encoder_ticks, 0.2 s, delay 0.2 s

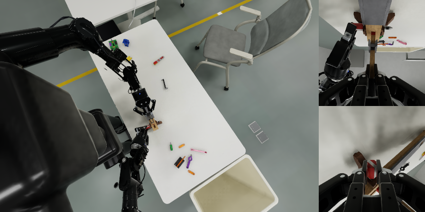R joints 14 -22 9 84 -85 -15 -16, 227 -60 50, 47 50 -73, 1 82 57, 17. L joints -54 14 10 -64 127 28 -27, 281 -27 152, -4 -90 -44, 100 -4 -2, 11. Camera 280 -142 846, 11 21 -97, 89 -46 0
2207,1793,2148,3000,1079,1877,1862,17,1432,2204,2167,1316,3487,2368,1740,11

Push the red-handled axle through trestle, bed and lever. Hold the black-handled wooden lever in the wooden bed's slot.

2208,1793,2148,3000,1080,1878,1860,5,1432,2204,2167,1316,3487,2368,1741,0
